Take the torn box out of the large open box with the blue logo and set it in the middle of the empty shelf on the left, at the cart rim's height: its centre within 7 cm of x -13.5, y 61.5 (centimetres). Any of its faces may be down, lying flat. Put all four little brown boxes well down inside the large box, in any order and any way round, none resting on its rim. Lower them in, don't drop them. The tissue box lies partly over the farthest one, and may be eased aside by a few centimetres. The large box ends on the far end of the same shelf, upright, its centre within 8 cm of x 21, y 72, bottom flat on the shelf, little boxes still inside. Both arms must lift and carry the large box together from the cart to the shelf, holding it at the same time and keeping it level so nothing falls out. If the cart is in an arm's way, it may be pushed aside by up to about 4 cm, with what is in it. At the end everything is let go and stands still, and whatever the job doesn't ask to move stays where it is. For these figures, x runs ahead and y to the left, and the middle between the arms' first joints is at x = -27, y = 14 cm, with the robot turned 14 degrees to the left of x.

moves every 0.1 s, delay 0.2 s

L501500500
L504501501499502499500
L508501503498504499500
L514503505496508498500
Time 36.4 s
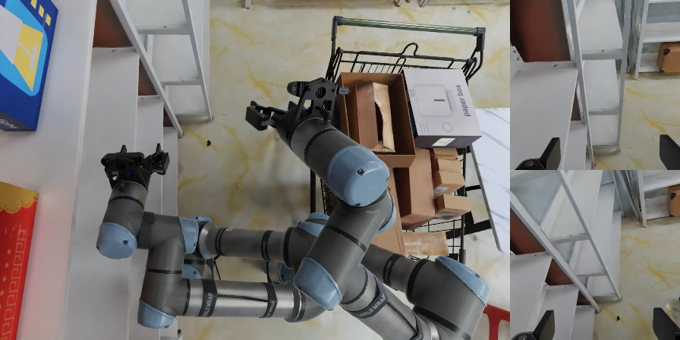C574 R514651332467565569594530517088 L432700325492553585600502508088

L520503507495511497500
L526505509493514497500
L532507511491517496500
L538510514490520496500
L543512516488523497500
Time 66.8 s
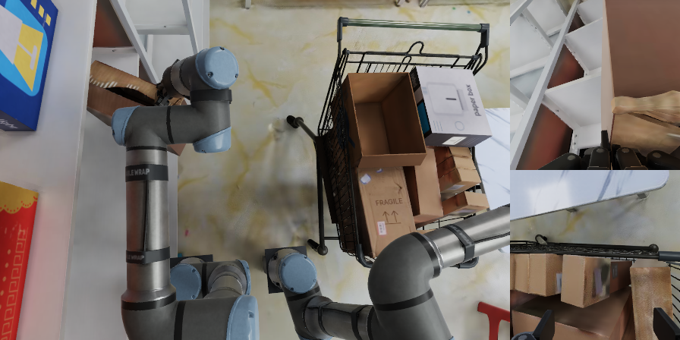C574 R704719277502595530495530405088 L441685356443578528465508407004

L422538395495472502497
L439531414496477501497
L445535408495476501497
L455534413496478501497
L463533419496480501497
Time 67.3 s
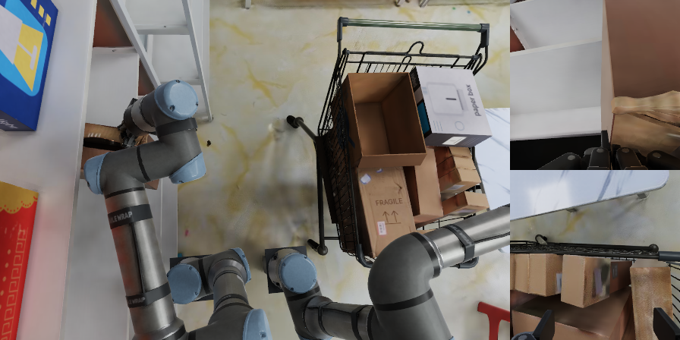C574 R704719277502595530495530405088 L417694329437577509491504401004

L472527435497484501497
L483519456498489500497
L490512474499493500497
L495506487499496500497
L498503494
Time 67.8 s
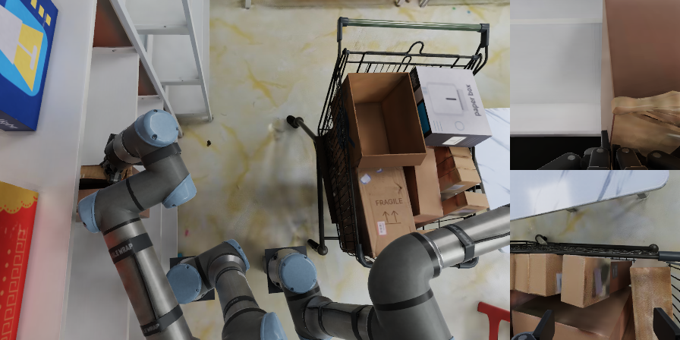C574 R704719277502595530495530405088 L407702307436577495509501400004

L499502497
L500501498
hold
hold
hold
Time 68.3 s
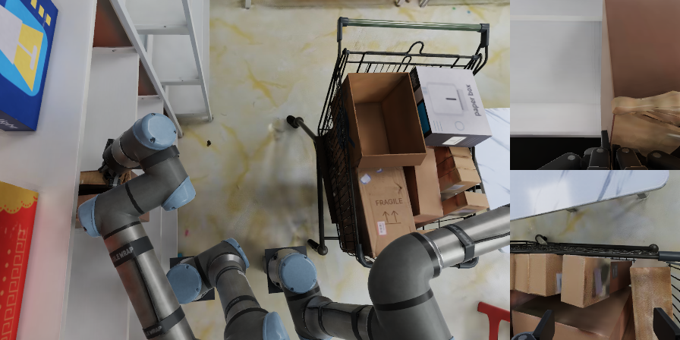C574 R704719277502595530495530405088 L406703305436576492512500401004

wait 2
L497503501
L495505501
L492508500
L492509500
L492509500
L492508500
L494508500
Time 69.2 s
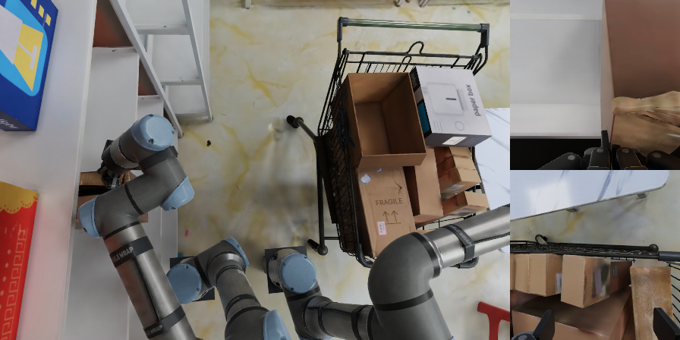C574 R704719277502595530495530405088 L404705304436576492512500401004

L496508501
L497508501
L498507501
L499505501
L499504501
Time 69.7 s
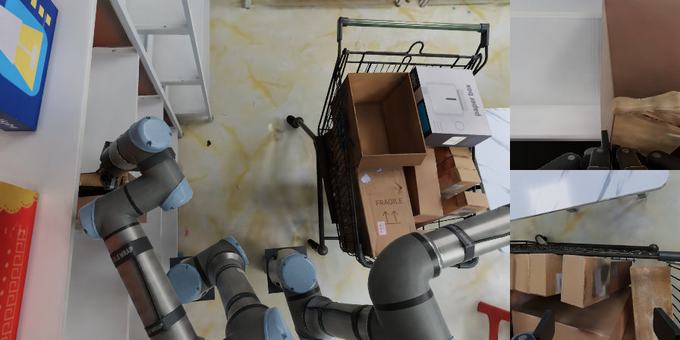C574 R704719277502595530495530405088 L403707304436576492512500401004

L500502500500501500540
L500502500500501500540
L500501500500501500540
L500500500500500500540
L500500500500500500540
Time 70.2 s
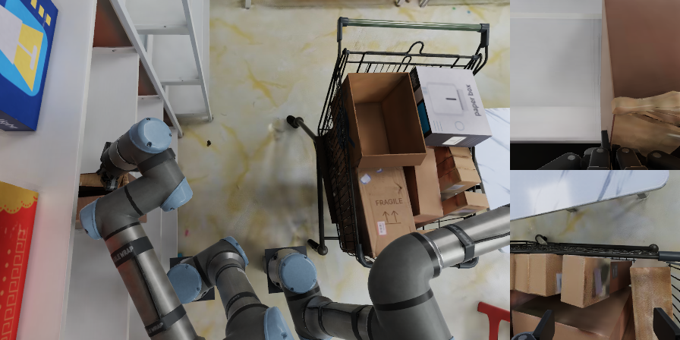C574 R704719277502595530495530405088 L402708304436576492512500401010

L500500500500500500530
L500500500500500500516
L500500500500500500516
L500500500500500500508
hold
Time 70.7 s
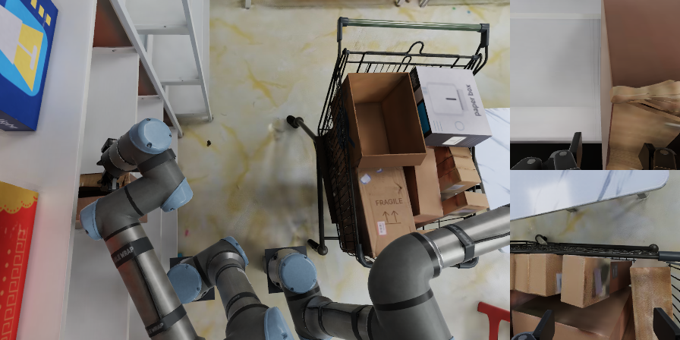C574 R704719277502595530495530405088 L402709304436576493511500401055

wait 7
L504496497
L507492495
L509491493
L507491495
L505494496
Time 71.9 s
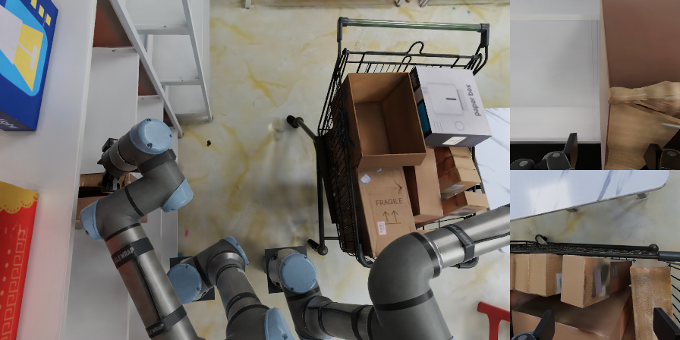C574 R704719277502595530495530405088 L403708304436576492511500401060

L503496498
L501497499
L501498500
hold
hold
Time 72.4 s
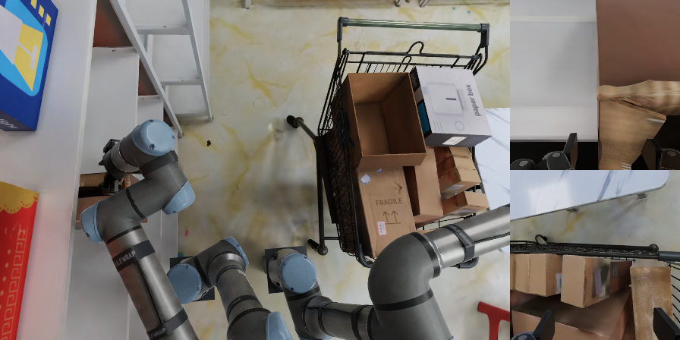C574 R704719277502595530495530405088 L405706303436576492511500401060

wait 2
L504495501
L514483505500500499500
L528465508
L543449509
L552438507
L554436504
L545446500
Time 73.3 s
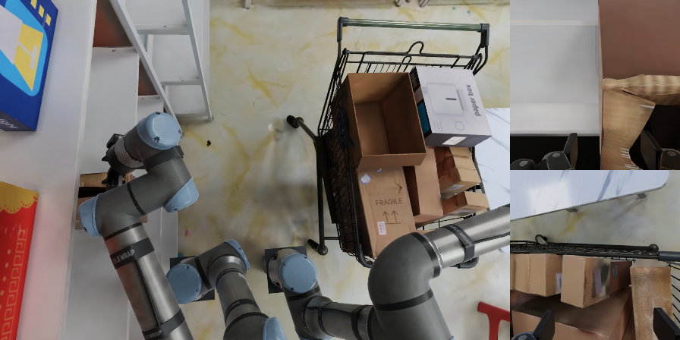C574 R704719277502595530495530405088 L410699304436577493511500401060

L532463499
L519478499
L510489499
L504495500
L502498500
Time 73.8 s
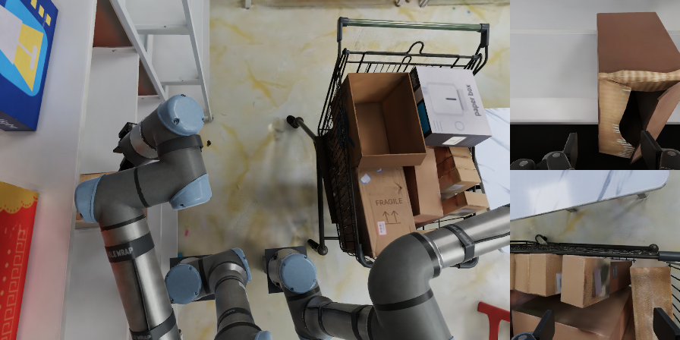C574 R704719277502595530495530405088 L423684305436577493511500401060

hold
hold
hold
hold
hold
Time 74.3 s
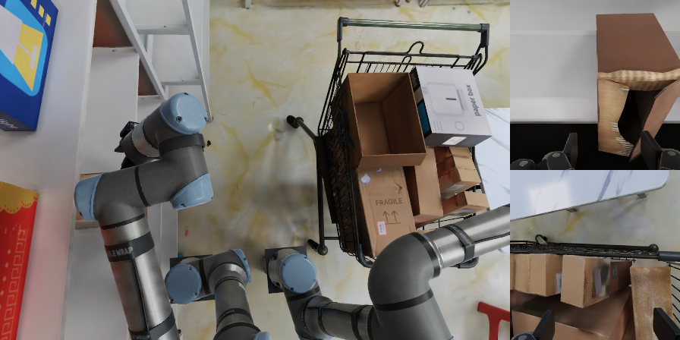C574 R704719277502595530495530405088 L424683305436577493511500401060

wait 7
R499504503497500500500
R497515512491500500500
R494528524483499500500
R491540537474499498500
R489547548466498495500
R488547554462498492500
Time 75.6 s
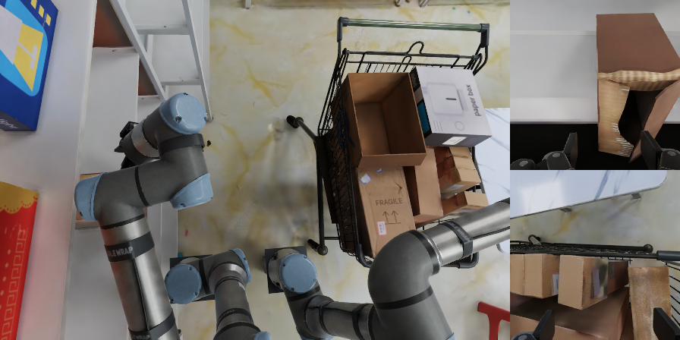C574 R703722279502597524495524403088 L423684305437577493511500401060

R489541556462497488500
R490531553466497486500
R492521543474497487500
R495513529483497491500
R497507518490498494500
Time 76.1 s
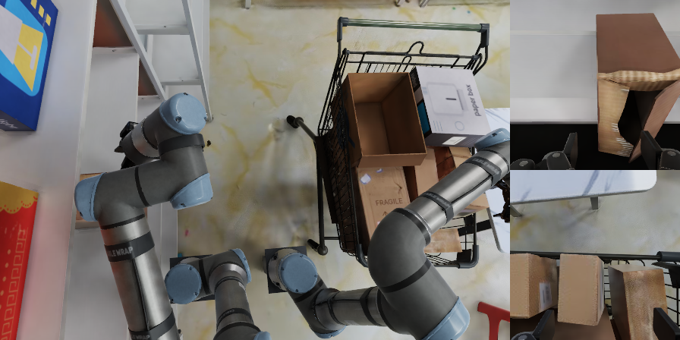C574 R700735294510599488497488401088 L423684305437577493511500401060

R498504509495499497500
R499503505
R499502502
R500502501
hold
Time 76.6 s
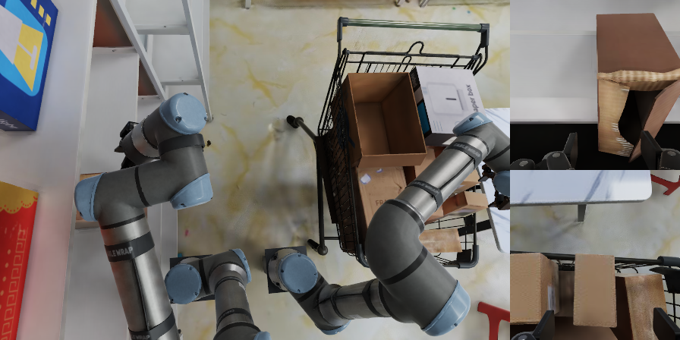C574 R699737300517596477498477403088 L423684305437577493511500401060

hold
hold
hold
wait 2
R502505499500500500487
R504511499499501500487
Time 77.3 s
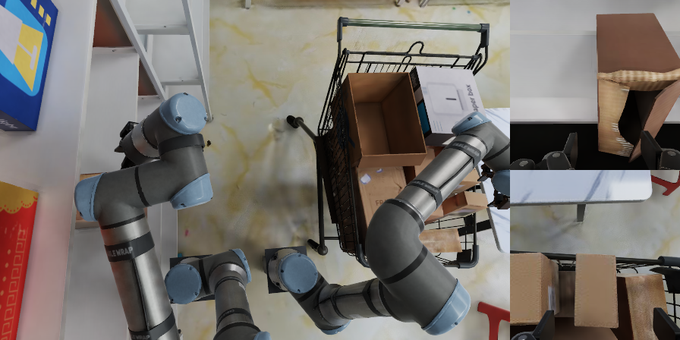C574 R699737300517596477498477403088 L423684305437577493511500401060

R506516498498501500487
R508520497497502499490
R509521497497502499495
R509521497497503499500
R508519497498502499500
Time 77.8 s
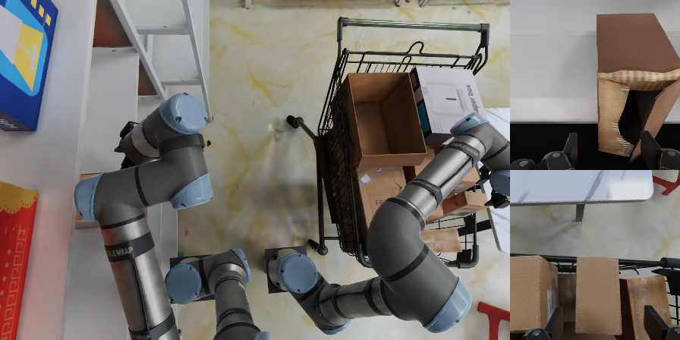C574 R700741300517595475497476403075 L423684305436577493511500401060

R506518497
R504517497
R503516496499501500500
R502515496
R501514496
